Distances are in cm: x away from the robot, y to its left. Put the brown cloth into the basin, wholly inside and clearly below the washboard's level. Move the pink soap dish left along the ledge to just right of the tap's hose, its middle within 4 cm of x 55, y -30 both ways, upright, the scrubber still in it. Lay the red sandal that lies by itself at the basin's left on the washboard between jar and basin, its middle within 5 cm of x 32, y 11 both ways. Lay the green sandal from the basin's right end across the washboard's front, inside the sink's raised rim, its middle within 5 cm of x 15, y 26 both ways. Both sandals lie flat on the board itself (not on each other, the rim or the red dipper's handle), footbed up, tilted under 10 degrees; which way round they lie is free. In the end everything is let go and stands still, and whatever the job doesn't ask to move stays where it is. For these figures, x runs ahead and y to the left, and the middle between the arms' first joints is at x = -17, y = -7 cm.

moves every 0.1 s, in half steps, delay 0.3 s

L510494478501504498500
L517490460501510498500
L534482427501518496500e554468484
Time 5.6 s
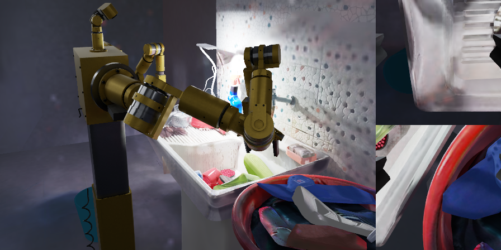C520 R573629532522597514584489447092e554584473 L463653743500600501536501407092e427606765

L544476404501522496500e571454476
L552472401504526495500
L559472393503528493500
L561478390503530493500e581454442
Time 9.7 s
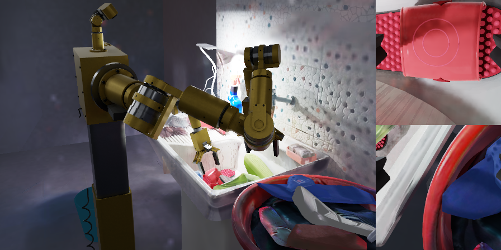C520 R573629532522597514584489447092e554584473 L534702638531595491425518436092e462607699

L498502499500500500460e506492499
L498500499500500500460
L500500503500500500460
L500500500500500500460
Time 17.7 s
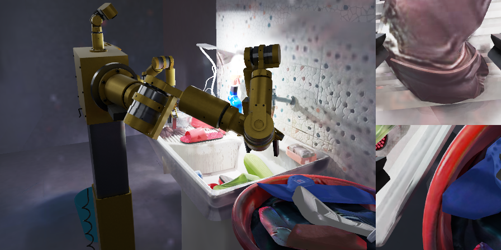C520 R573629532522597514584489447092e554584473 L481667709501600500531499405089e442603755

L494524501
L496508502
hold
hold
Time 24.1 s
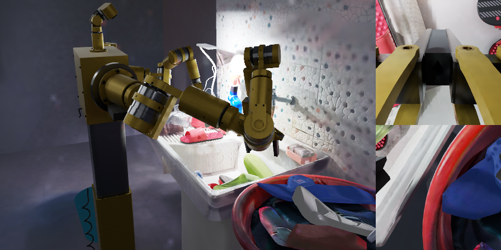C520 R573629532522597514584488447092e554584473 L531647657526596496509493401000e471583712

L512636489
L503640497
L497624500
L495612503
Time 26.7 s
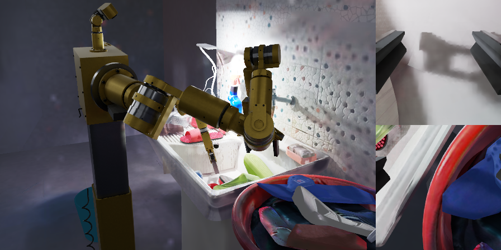C520 R573629532522597514584489447092e554584473 L541702647529595494504493400062e463605699

L496364502
L494362501
L487362510
L482366519
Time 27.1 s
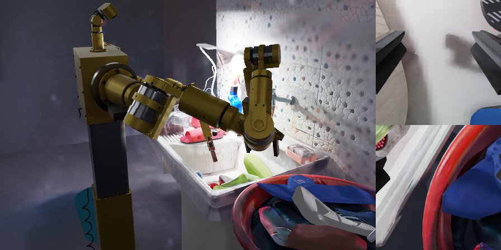C520 R573629532522597514584489447092e554584473 L539684648529596494504493400062e466599703

L467378543502498501506
L455390564502496504506
L443420585502494504509
L436444600502494504507
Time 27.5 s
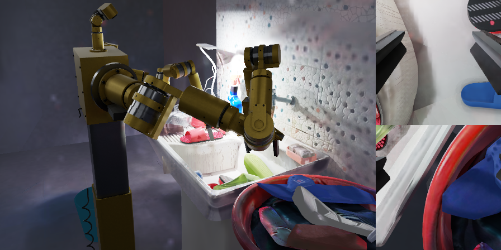C520 R573629532522597514584489447092e554584473 L533656651528596495504493400063e470587710

L430472611502494507510
L429486615502494507507
L427492616502494507510
L425496617504492508507
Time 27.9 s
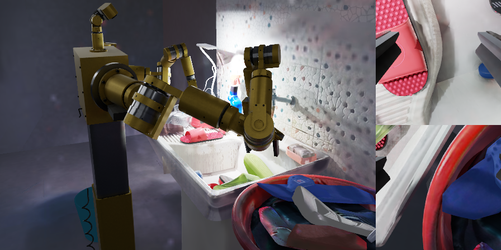C520 R573629532522597514584489447092e554584473 L520641669525597498508495400072e469582723

L430496611502492507510
L430496608501494508507
L447498584502494507507
L465498559502494504500e471510536
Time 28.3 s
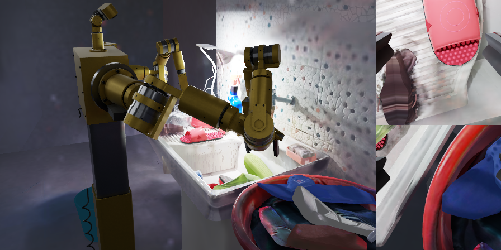C520 R573629532522597514584489447092e554584473 L505639693519598501512498401082e462584740

L482498529
L495500509
hold
hold
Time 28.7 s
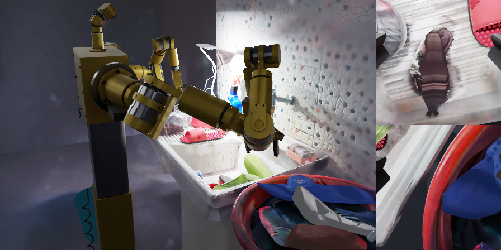C520 R573629532522597514584489447092e554584473 L495638709515599503517500401089e454585751

L484520497499502504500
L470536496498502509500
L447562496499504514500
L433582494498504519500
L441590496497502516500
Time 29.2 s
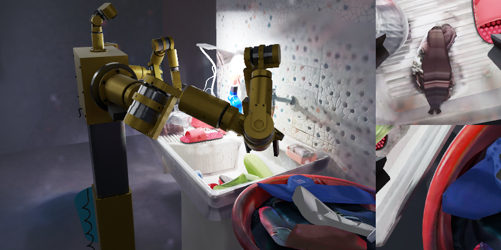C520 R573629532522597514584489447092e554584473 L493641708513599502516500401089e453588752

L460590498498502512500
L477574500499502507500
L489560501
L493548502e479538494
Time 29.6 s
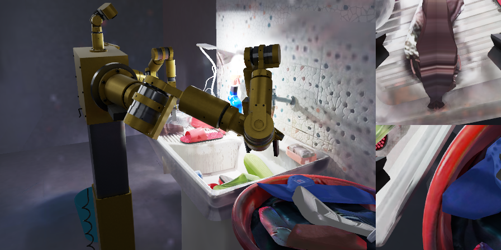C520 R573629532522597514584489447092e554584473 L483657707503600500513499401089e448597754

L494544501e481536492
L495542496
L496538499
L496524502
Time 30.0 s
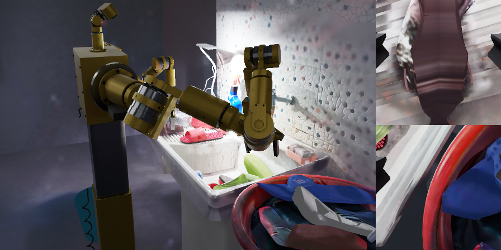C520 R573629532522597514584489447092e554584473 L481669707502600500513500401089e442605754

L496512502
L497500500500500500491
L500492500500500500491
L500488500500500500480e506506489
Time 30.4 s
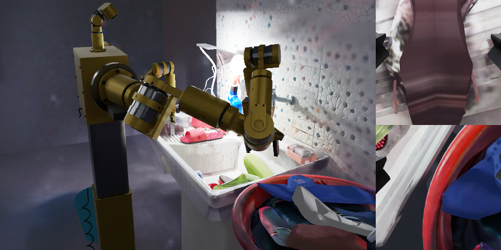C520 R573629532522597514584489447092e554584473 L481675707501600500512499401089e440608753

L500486500500500500487e504508488
L501488496500500500478
L500488497500500500486
L501490498500500500477
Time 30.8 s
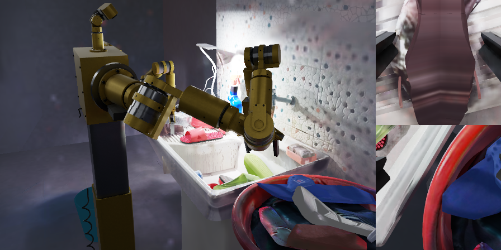C520 R573629532522597514584489447092e554584473 L480673707501600500513500401072e441608753

L502492501500500500485
L500494500500500500460
L501496498500500500460
L501498498500500500462
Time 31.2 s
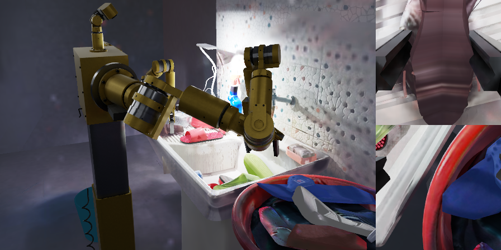C520 R573629532522597514584489447092e554584473 L480671707501600500512500401047e442608752

L500500500500500500466e499510494
L500500500500500500467e498510496
L500500497498500499467
hold
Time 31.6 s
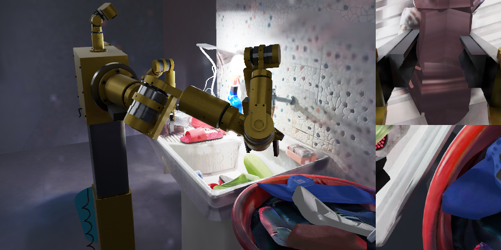C520 R573629532522597514584489447092e554584473 L481670707501600500513500401033e442608752

hold
hold
hold
hold
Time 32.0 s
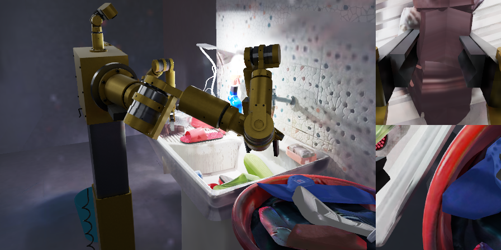C520 R573629532522597514584489447092e554584473 L481670707501600500512499401033e442608751

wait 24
L500482500
L500464500
L505444497
L509430495
L514436496
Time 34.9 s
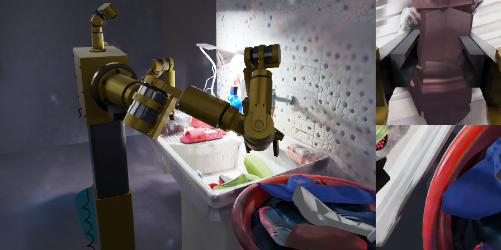C520 R573629532522597514584489447092e554584473 L480668707501600500513500401032e443608751

L514448496
L508472496
L504490498
hold
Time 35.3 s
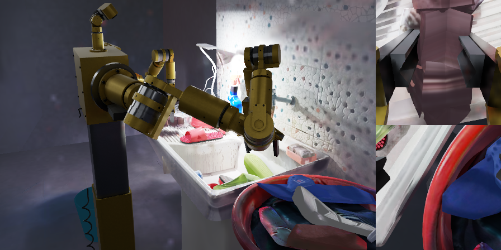C520 R573629532522597514584489447092e554584473 L481656707501600500513500401032e448602750

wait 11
L517490483
L533480465500500497490
L555464439499502492490
L572454422499504489490
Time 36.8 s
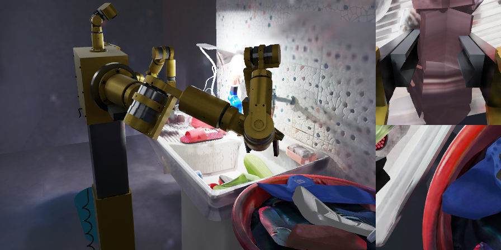C520 R573629532522597514584489447092e554584473 L482653705501600499513499401032e452598747

L583456408499506486490e556446437
L587460406499506486490e550448432
L587474409499504486490
L589486403497504487490
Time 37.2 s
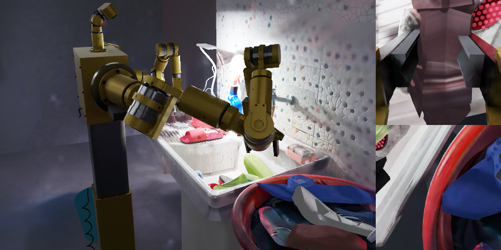C520 R573629532522597514584489447092e554584473 L494646693507600499512498401032e460593739

L588504404499504489490
L591516407500504487490
L586532410500504487490
L583542413499504489490
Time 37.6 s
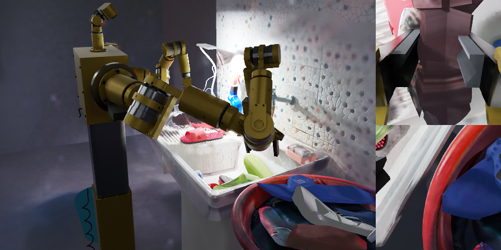C520 R573629532522597514584489447092e554584473 L515643671518598497508495400032e468585722

L571566426498504490490
L563588435499502492490
L540612458501502496490
L523624472
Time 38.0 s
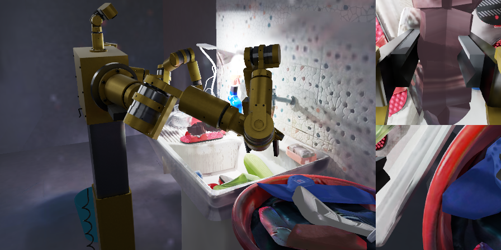C520 R573629532522597514584489447092e554584473 L532649655526596495505493400032e471585710

L508634491
L500636500
L496620505
L493604502
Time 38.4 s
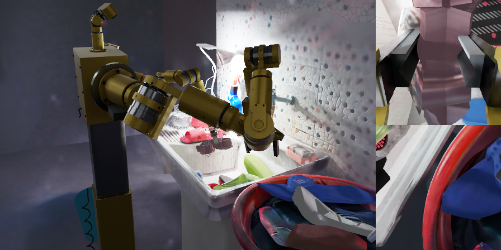C520 R573629532522597514584489447092e554584473 L542671647530595494504493400032e468594702

L494578501
L494562501
L496550499
L496546499e495510496
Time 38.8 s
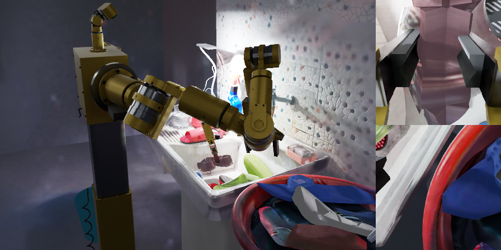C520 R573629532522597514584489447092e554584473 L543693647530595494504493400032e464603698

L497528500500500500528e499502502
L499508504501500498528
L499502502500500500524
L499502502500500500507
